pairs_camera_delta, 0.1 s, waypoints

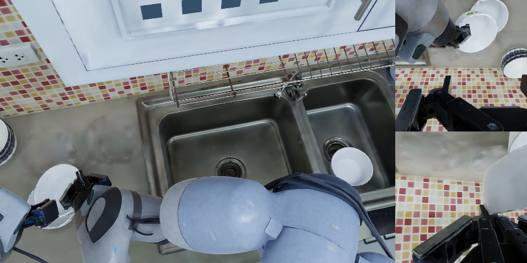R -306 116 975, -42 -45 79, -87 44 -21, 6. L -329 147 709, -10 -8 99, -98 20 -8, 88. Camera 1113, 0 -39 -92

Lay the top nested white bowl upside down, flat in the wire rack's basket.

R: position x=+82 y=-23 z=-39 rotation rx=+3.7 ry=+12.8 rz=-6.9 grip=-6
